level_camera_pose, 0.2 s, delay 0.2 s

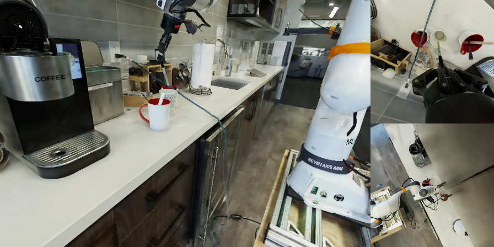R -103 73 860, -32 93 21, -9 19 -98, 9. Camera 342, 3 40 91, 100 -6 0
R474518465468593521491519402009

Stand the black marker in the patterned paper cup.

R473518465469593519492518402000
